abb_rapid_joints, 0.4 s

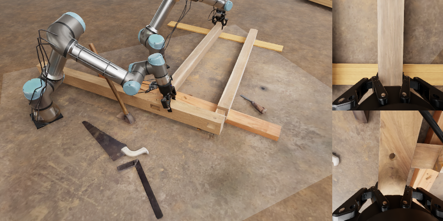R joints 130 -56 85 -138 -96 10, 514 145 113, 30 13 -94, -49 87 -3, 73. L joints 173 -51 74 -114 -90 -31, -43 1167 83, 0 1 -100, -91 -41 0, 64. Camera 1220 -475 1023, -55 45 -71, 63 78 0
T_ROB_R: MoveAbsJ [130.1,-55.8,85.0,-137.9,-95.6,9.7], vmax, fine, tool0;
T_ROB_R: g_MoveTo 72.9;
T_ROB_L: MoveAbsJ [172.9,-50.7,73.9,-113.8,-90.1,-31.2], vmax, fine, tool0;
T_ROB_L: g_MoveTo 63.9;

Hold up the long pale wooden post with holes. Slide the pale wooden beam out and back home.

T_ROB_R: MoveAbsJ [130.1,-56.0,84.9,-138.1,-95.6,9.7], vmax, fine, tool0;
T_ROB_R: g_MoveTo 32.2;
T_ROB_L: MoveAbsJ [172.5,-51.7,75.7,-114.3,-90.4,-31.5], vmax, fine, tool0;
T_ROB_L: g_MoveTo 23.3;
